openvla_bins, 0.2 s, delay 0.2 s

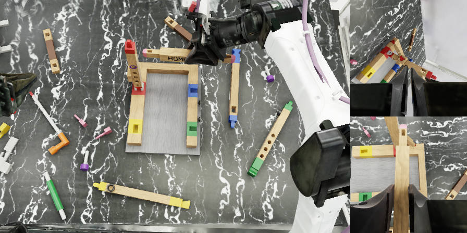R 31 -142 692, -85 11 51, 9 -93 35, 20. L -293 -78 606, 12 -56 82, 17 -80 -58, 0. Camera 803, 2 -34 -94

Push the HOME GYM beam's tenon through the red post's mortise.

128 128 128 129 128 128 21 128 128 128 128 128 128 0
